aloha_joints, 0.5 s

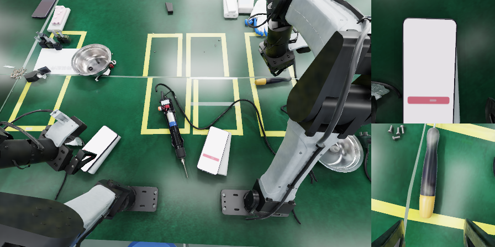R joints -3 125 111 -69 22 71, 448 -290 115, 8 -38 -92, -97 -25 2, 56. L joints 61 75 49 -65 21 94, 144 338 97, 29 -20 -93, -54 -84 2, 98. Camera 53 4 559, 36 3 -93, 3 -100 -2
[1.066, 1.316, 0.848, -1.141, 0.364, 1.639, 1.00, -0.057, 2.187, 1.944, -1.209, 0.386, 1.234, 0.57]

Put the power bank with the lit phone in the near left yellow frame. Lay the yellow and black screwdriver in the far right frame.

[1.066, 1.312, 0.848, -1.141, 0.367, 1.639, 1.00, -0.056, 2.286, 2.062, -1.255, 0.422, 1.340, 0.56]
